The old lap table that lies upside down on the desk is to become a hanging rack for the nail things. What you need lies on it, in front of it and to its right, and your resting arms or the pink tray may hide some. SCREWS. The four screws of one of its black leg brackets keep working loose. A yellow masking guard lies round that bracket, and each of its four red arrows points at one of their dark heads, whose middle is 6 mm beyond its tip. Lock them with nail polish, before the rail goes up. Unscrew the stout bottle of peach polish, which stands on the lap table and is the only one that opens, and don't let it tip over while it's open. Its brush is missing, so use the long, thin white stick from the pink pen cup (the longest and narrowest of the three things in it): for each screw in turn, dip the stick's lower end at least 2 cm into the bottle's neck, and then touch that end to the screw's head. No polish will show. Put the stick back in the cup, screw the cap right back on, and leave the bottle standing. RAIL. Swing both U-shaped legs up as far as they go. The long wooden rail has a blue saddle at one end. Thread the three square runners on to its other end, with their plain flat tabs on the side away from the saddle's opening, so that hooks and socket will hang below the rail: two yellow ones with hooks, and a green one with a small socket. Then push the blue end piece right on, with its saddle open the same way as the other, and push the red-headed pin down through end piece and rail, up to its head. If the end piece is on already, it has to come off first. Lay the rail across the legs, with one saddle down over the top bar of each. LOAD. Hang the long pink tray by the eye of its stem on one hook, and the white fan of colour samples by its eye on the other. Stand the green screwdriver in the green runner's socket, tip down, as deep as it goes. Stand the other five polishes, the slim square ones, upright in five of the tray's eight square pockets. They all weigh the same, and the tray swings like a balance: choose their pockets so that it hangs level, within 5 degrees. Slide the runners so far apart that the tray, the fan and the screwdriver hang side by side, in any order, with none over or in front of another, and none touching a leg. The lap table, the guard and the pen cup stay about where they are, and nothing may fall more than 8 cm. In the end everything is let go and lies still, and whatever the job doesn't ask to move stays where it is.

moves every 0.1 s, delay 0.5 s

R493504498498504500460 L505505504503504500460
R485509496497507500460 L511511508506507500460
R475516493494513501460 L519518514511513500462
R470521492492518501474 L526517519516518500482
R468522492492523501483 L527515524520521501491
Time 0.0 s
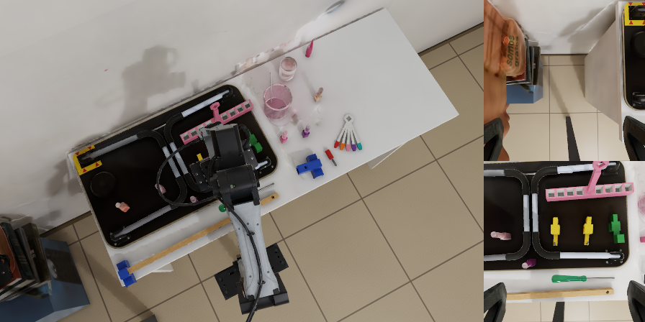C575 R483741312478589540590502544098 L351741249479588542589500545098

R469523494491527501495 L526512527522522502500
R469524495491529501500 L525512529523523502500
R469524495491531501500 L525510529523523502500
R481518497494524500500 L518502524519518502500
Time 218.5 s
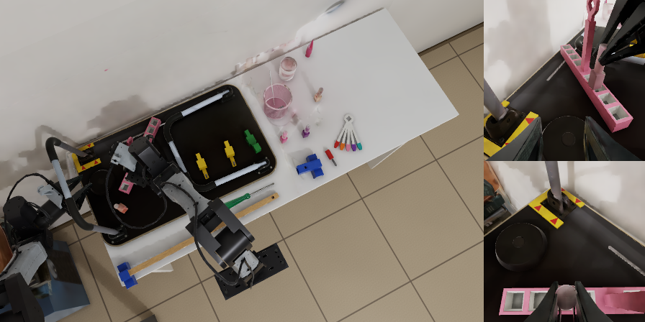C575 R410791323428564527534498594014 L384790311560525576579499438036

R503503496498500497490
R503498496498500497490
R502494496498500497490
R501489495498500498490
R501489496
R500489496
R500489497
R496484501502500502490
R494481504504500504490
R492481505505500504490
R492482506505500505490
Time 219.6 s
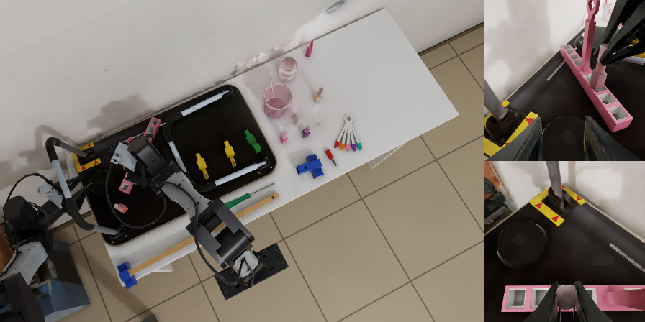C575 R412793322431569523534502594014 L384790311560525576579499438036

R493483506505500505490
R493483506505500505490
R492483506505500505490
R492483506505500505490
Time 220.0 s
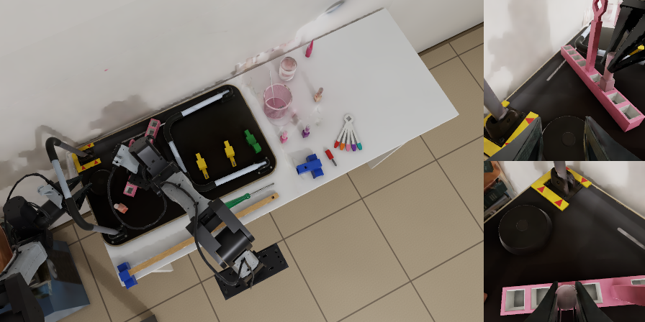C575 R413794321433571522534503594014 L384790311560525576579499438036

R492483506505500505490
R493483506505500505490
R493484506505500504490
R494485505505500504490
R495486505504500504490
R495487504503500503490
R497490502502500502490
R497494501
R499497500
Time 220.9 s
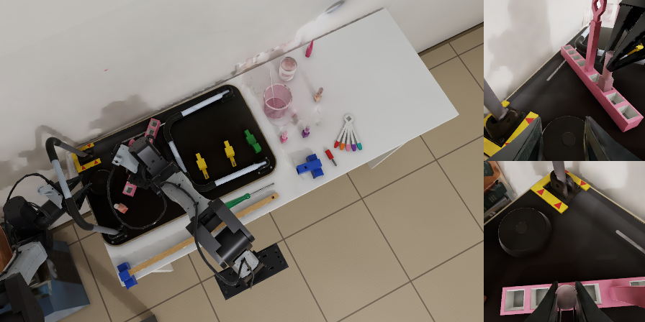C575 R412793322432569524534502594014 L384790311560525576579499438036

hold
R500503498
R501503498
R501503498
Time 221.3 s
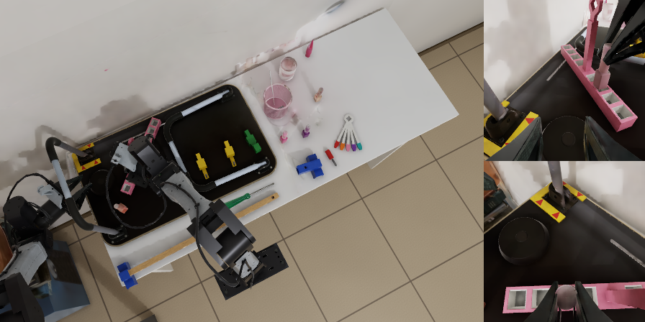C575 R411790323430566526534500594014 L384790311560525576579499438036

R501503498
R501503498
R501503498
R501503499
R501502500
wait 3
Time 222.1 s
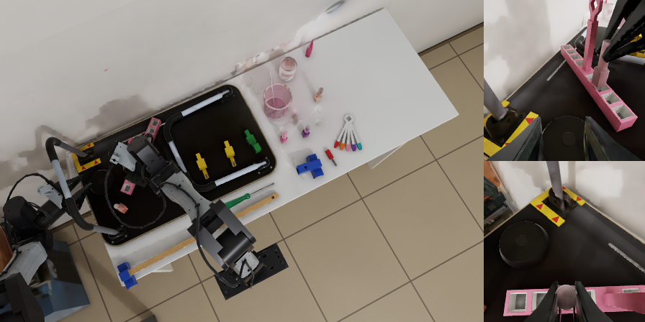C575 R411790323430566526534500594014 L384790311560525576579499438036

R502501500
R503501500500499501490
R504501499
R506501499500498501490
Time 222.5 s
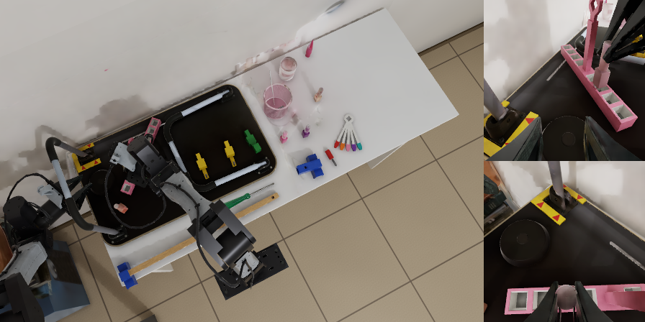C575 R411790322430567525534500594014 L384790311560525576579499438036

R504501497
R504501498
R505501498
R505501498
R505501499
R504501499
R502501500
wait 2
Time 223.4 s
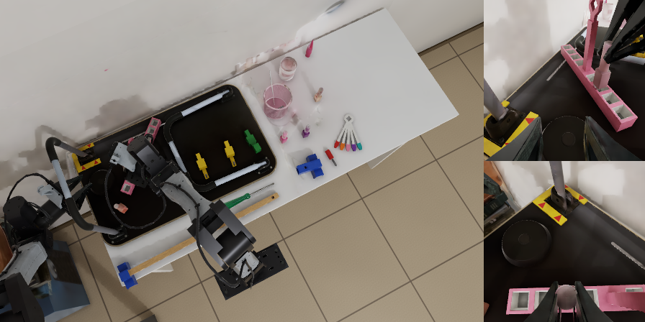C575 R411790322429567524533501594014 L384790311560525576579499438036

R499498501
hold
hold
hold
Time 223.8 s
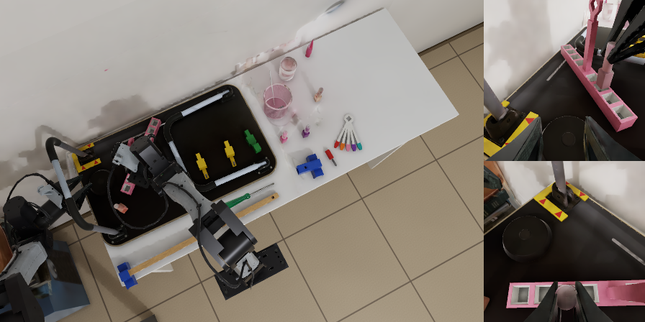C575 R413791321429567523532501595014 L384790311560525576579499438036

hold
hold
R501501500
R501502500
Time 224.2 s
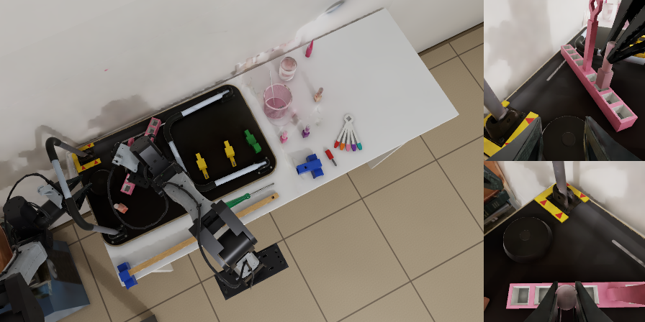C575 R412790322429566524532500595014 L384790311560525576579499438036

R501503500
R500504501
R500505501
R500506501
R500508501
R500509501
R500508501
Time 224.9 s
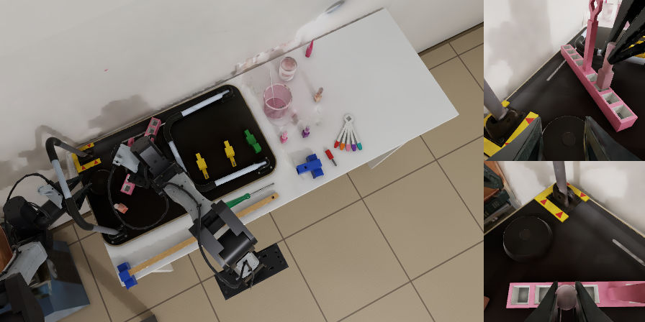C575 R412791321429566524532500595014 L384790311560525576579499438036

R500508501
R500508501
R500508501
R500508501
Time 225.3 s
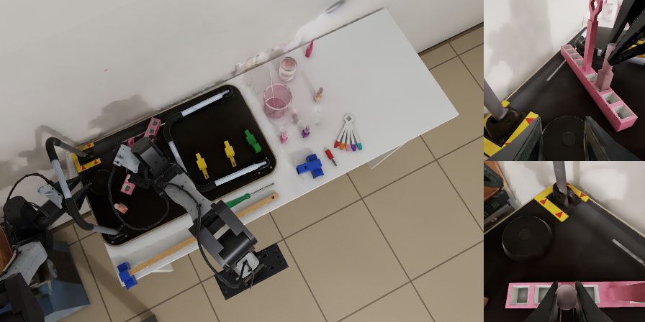C575 R412791321428565524532500595014 L384790311560525576579499438036

R500508500
R500508500
R500507500
R500505500
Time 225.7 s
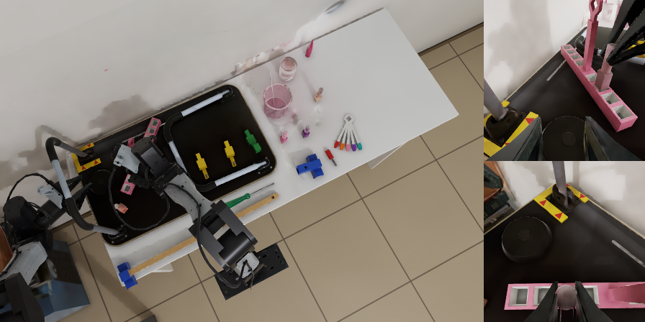C575 R412791322428565525532500595014 L384790311560525576579499438036

R500502500
hold
hold
hold
R500503500
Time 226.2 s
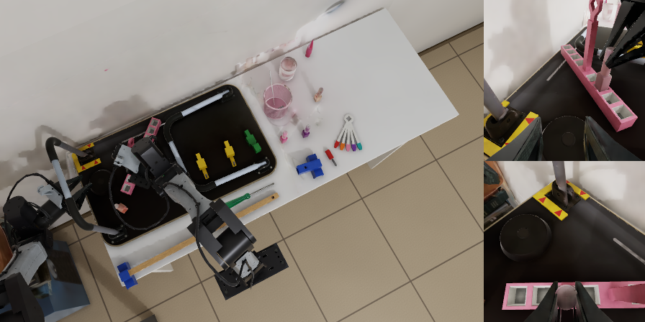C575 R412793322429566524532500595014 L384790311560525576579499438036

R500505500
R500508500
R501510500
R501507500500500500514
R500503500501500501511
R500501500501500501509
hold
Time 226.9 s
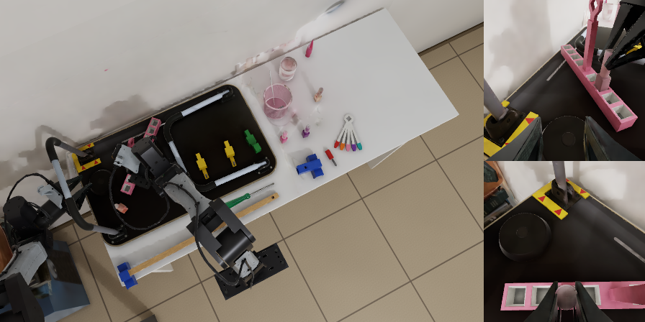C575 R412794322429566524532501595014 L384790311560525576579499438036

hold
hold
R508495497
R515489495
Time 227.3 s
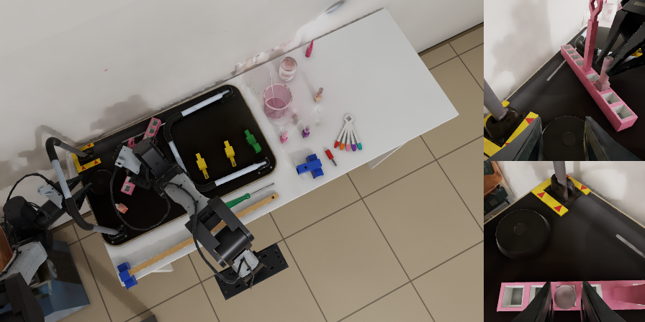C575 R412795322428566524532500595025 L384790311560525576579499438036

R520481493
R522472491500499500500
R521466490501496499500
R522466487500493498500
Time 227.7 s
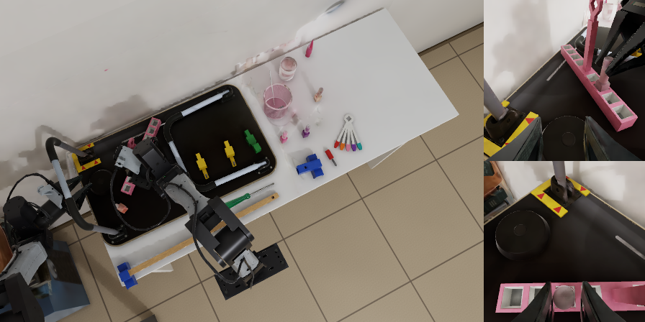C575 R413796322429566524533500595025 L384790311560525576579499438036

R528471483499487495508
R533470480500481493508
R525476482500483495505
R527484477500480494500
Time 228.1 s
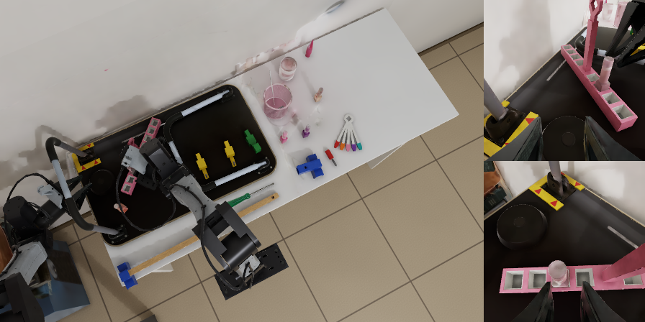C575 R420789321429565525533500594025 L384790311560525576579499438036

R531493472499476493500
R538494471499473492500
R541492471500471492500
R541492467500469492500
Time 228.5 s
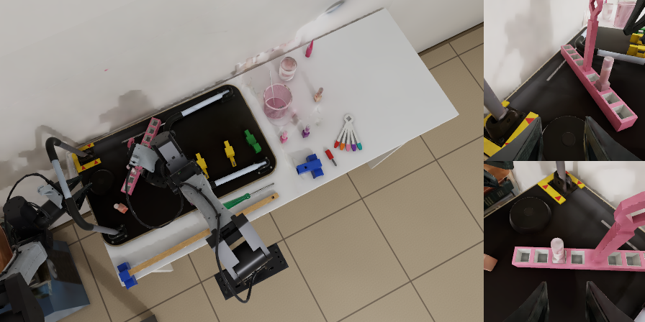C575 R428783320430568519524498597032 L384790311560525576579499438036

R541494463499468492500
R543498461497469492500
R542500461496470492500
R532500466495477494500
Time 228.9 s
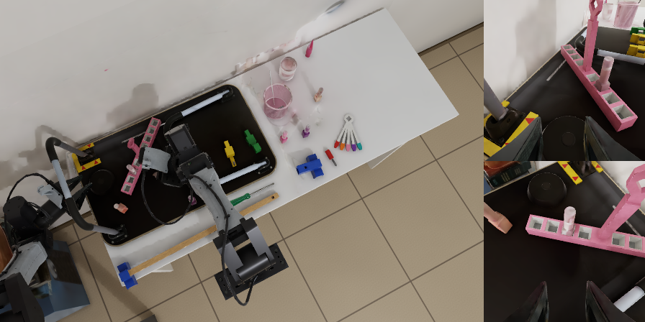C575 R438783316433574506504496600032 L384790311560525576579499438036

R526503469495481495500
R523505473495485496500
R523507477495488496500
R522509478494490495500
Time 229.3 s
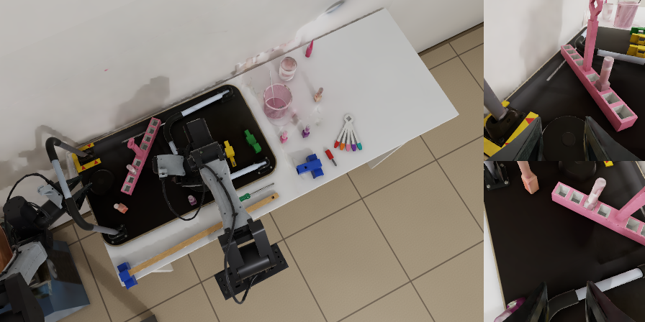C575 R451782311440579492478493597032 L384790311560525576579499438036

R517508479494493496500
R513508479493494496500
R512507481493496497500
R512507482493497497500
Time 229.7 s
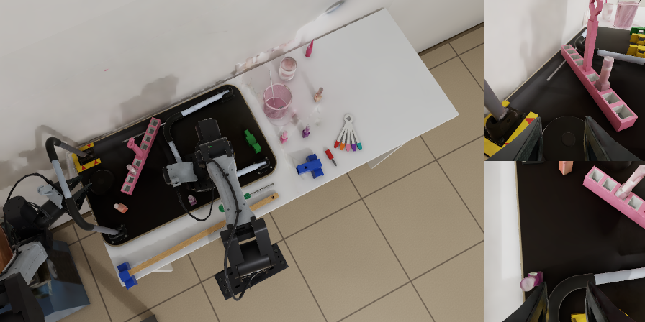C575 R457783307443581485464493593032 L384790311560525576579499438036

R512507482493498497500
R511507483494498497500
R510507484494497497500
R508504486495498497500
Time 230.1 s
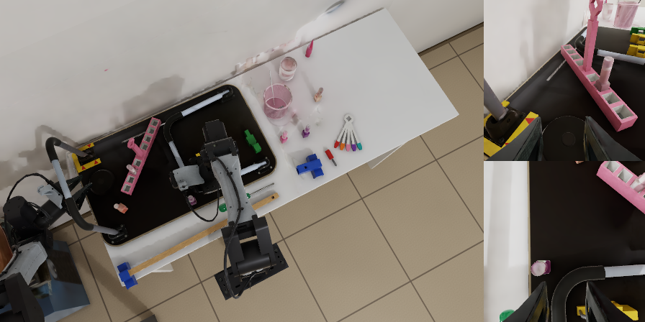C575 R461786305445582482459493591032 L384790311560525576579499438036

R506501488495498498500
R505500488495499498500
R505500488495499498500
R504500488495499498500
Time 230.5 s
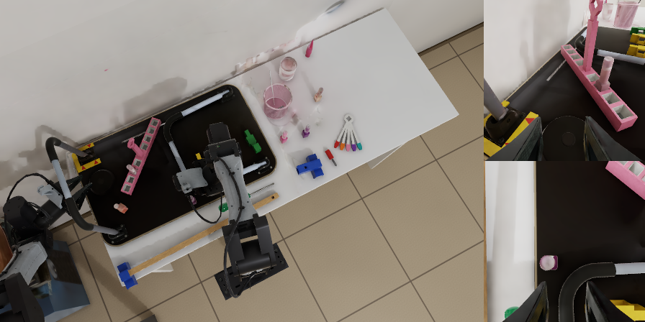C575 R463788303446582480459495591032 L384790311560525576579499438036

R504499488495499498500
R504499489495499498500
R503499490496499498500
R502499493497500499500
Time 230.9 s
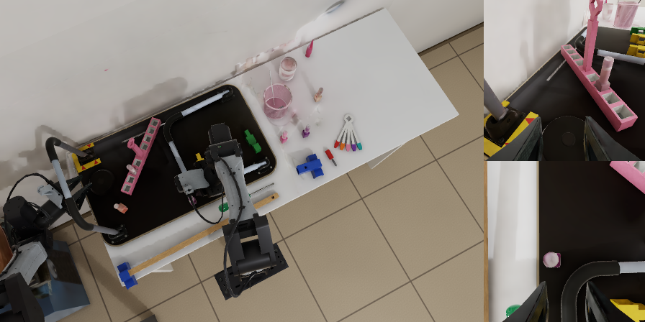C575 R463789303446582480458495591032 L384790311560525576579499438036

R501499496
R501499498
hold
hold
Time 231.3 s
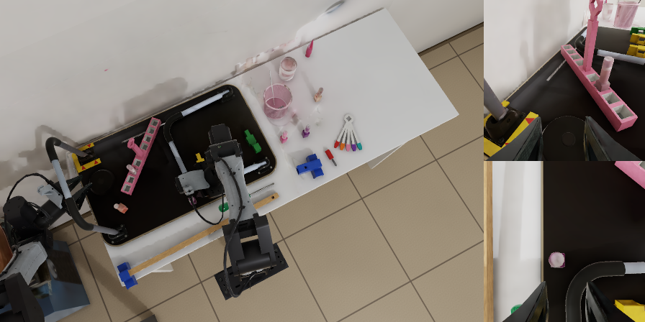C575 R464789301448582477457498590032 L384790311560525576579499438036

hold
hold
R494507498500502500500
R490513496
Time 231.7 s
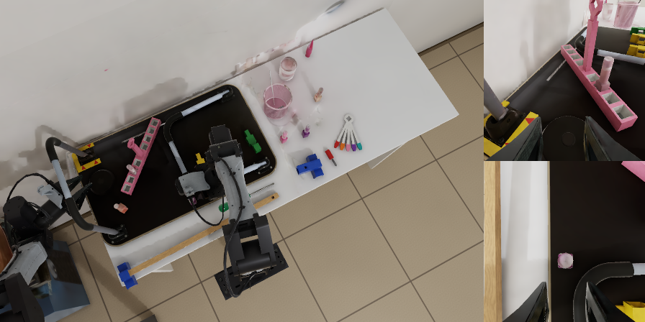C575 R464789300448582475457500590032 L384790311560525576579499438036

R487516496501504500500
R487509502502504501500
R487506505504503501500
R488505507504503502500
R488507504503502502500
R488507504503501502500
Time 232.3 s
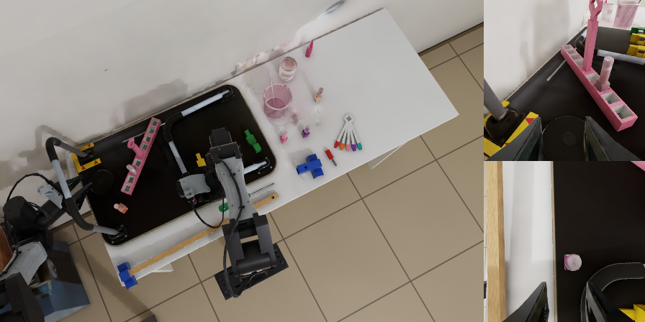C575 R464793297449582474459504591032 L384790311560525576579499438036

R487505504503501502500
R487505504503501502500
R488506503
R490504504
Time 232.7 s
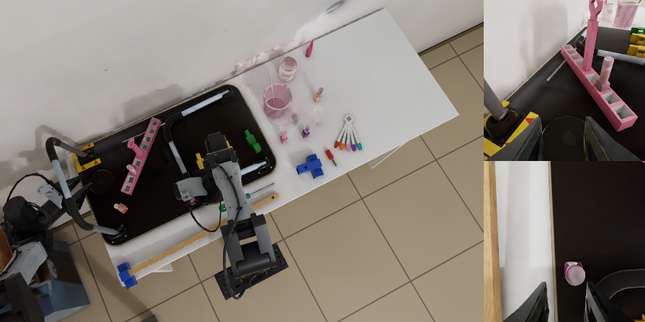C575 R462795297449582475460503592032 L384790311560525576579499438036

R491501505
R492499505
R492499504
R493499504
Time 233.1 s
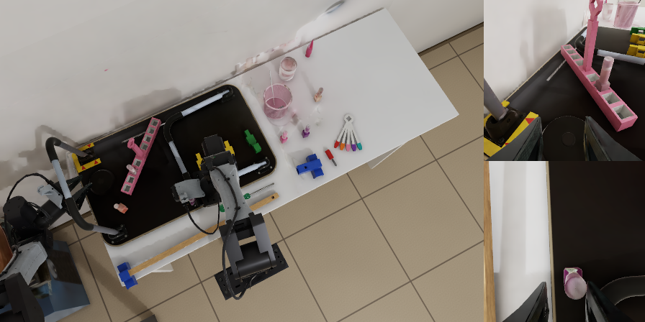C575 R461798297449582476460502592032 L384790311560525576579499438036

R493499503
R494499503
R495499502
R497499501
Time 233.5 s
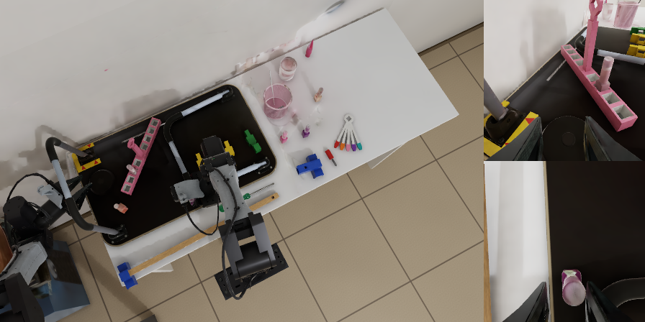C575 R460798297448583477461501592032 L384790311560525576579499438036

R498499501
hold
hold
hold
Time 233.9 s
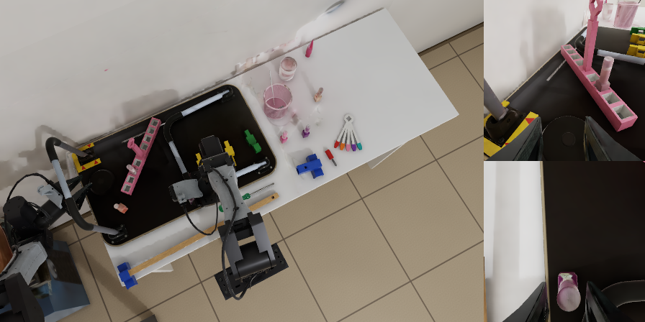C575 R459798298448583478461500592032 L384790311560525576579499438036

hold
R500500500500500500492
R500500500500500500492
R500500500500500500484
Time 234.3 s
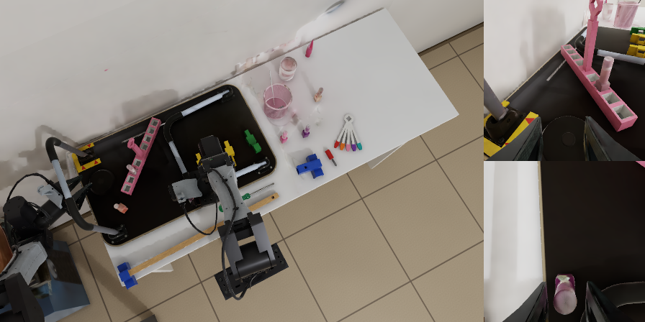C575 R458798298447582478461499592032 L384790311560525576579499438036

R500500500500500500485
R500500500500500500487
R500500500500500500490
R500500500500500500495
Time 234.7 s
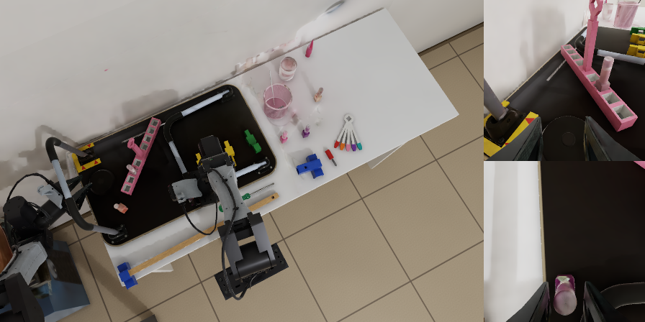C575 R458798298447582478461499592025 L384790311560525576579499438036

R500500500500500500495
R500489500500500500495
R500478500
R500468500
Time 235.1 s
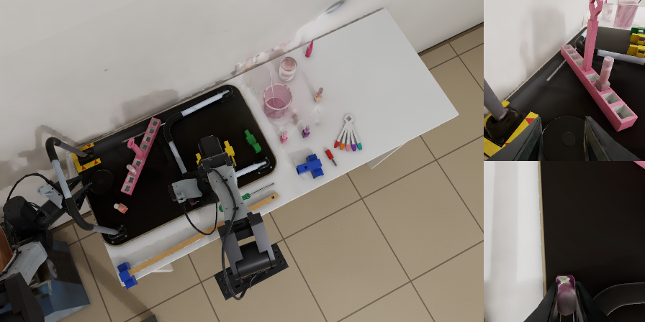C575 R458798298447582478461499592014 L384790311560525576579499438036

R501462498
R494471496499503499490
R487482496498507499490
R476490498498512499490
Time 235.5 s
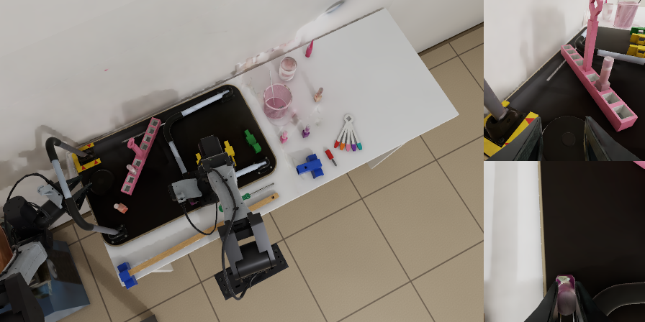C575 R458796298447582478461499592014 L384790311560525576579499438036

R469492504499517499490
R463491510501521500490
R462492514502523500490
R461493517502526500490
